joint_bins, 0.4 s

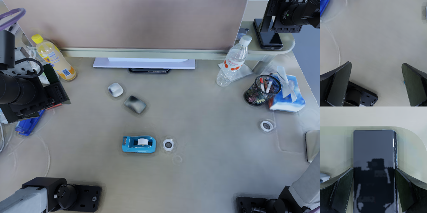R joints -7 128 116 -24 -5 -3, 608 -367 172, 82 -1 -58, -1 -100 0, 72. L joints 1 64 63 -61 -15 -25, 233 344 185, 44 26 -86, 50 -87 -1, 87. Camera 55 5 554, 46 6 -89, 6 -100 -3

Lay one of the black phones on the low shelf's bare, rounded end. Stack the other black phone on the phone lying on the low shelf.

128 128 128 128 128 128 255 128 128 128 128 128 128 255
